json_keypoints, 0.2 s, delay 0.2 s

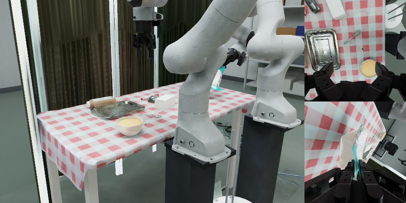R 441 -407 174, -2 88 -48, -48 41 77, 9. L 330 244 305, -1 0 -100, -100 -1 1, 85. Camera -651 904 468, 77 -56 -30, -58 -81 0
{"right": {"points": [442.7, -512.4, 230.8, 447.8, -412.9, 162.4, 433.8, -401.0, 184.8]}, "left": {"points": [331.6, 244.8, 424.8, 277.4, 243.8, 305.6, 382.3, 244.6, 304.0]}}

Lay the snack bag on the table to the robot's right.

{"right": {"points": [452.6, -549.8, 186.2, 449.0, -447.0, 123.7, 439.5, -439.6, 139.6]}}
